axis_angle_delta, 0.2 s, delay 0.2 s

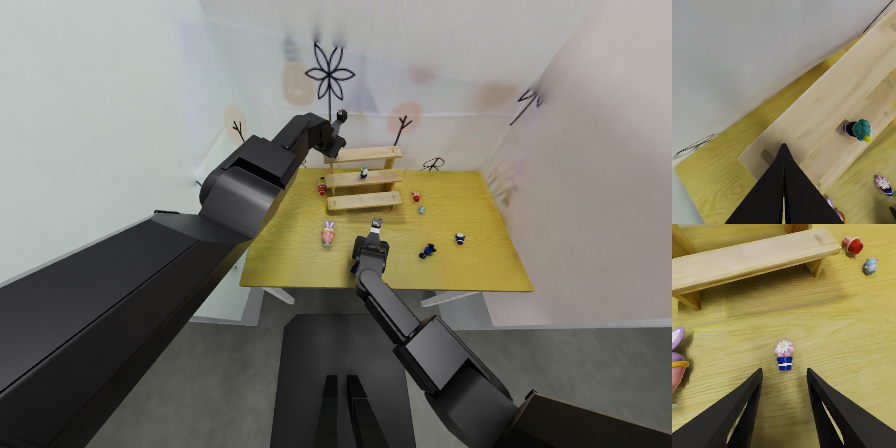R 484 -92 46, 65 -18 -74, -25 -97 2, 49. L 779 27 179, 41 -31 -86, -62 -79 -1, 0. Base. Camera 219 26 642, 50 0 -87, 0 -100 0

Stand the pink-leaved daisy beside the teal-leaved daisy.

right position: -0.3 -0.5 0.3; rotation: 0.24 0.81 0.53 21.3; gripper: 5.0
left position: -0.8 0.5 -1.6; rotation: 0.26 0.92 0.29 1.8
base: 0.0 0.0 0.0
